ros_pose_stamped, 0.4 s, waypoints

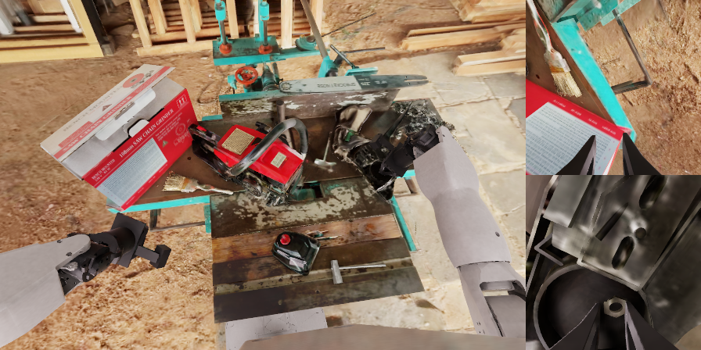R 545 -409 21, 16 14 -98, 68 -73 0, 20. L 390 328 154, 46 -9 -88, -76 48 -44, 21. Base. Head -8 61. Camera 168 54 788, 47 -6 -88, -13 -99 0
right_pose: {position: {x: 0.5449, y: -0.4092, z: 0.0209}, orientation: {x: -0.925, y: -0.363, z: -0.100, w: 0.039}}
right_gripper: {position: 0.0198}
left_pose: {position: {x: 0.3904, y: 0.3275, z: 0.1538}, orientation: {x: -0.483, y: 0.842, z: -0.156, w: 0.183}}
left_gripper: {position: 0.0207}
base: {forward: 0.0000, left: 0.0000, turn_left: 0.000}
head: {pan: -0.141, tilt: 1.070}

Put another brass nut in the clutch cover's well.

right_pose: {position: {x: 0.5406, y: -0.4095, z: 0.0639}, orientation: {x: -0.925, y: -0.364, z: -0.101, w: 0.046}}
right_gripper: {position: 0.0192}
left_pose: {position: {x: 0.3904, y: 0.3277, z: 0.1537}, orientation: {x: -0.483, y: 0.842, z: -0.156, w: 0.183}}
left_gripper: {position: 0.0222}
head: {pan: -0.141, tilt: 1.072}
